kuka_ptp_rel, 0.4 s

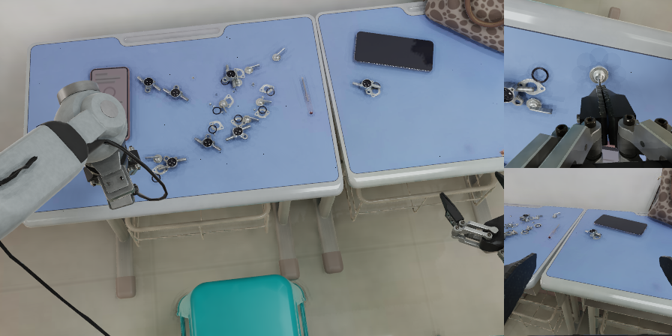R joints -101 63 72 133 41 -31 -25, 417 -335 164, 93 24 -29, 24 -97 -4, 100. L joints -57 -59 113 -86 1 -29 47, 557 233 39, 17 4 -98, -25 97 0, 1. Camera 103 58 1095, 39 -6 -92, -14 -99 0

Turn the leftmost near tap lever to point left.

L: PTP_REL {A1 0.13, A2 -0.01, A3 -0.01, A4 0.06, A5 0.03, A6 -0.01, A7 -0.02}
L: GRIP(0.0)
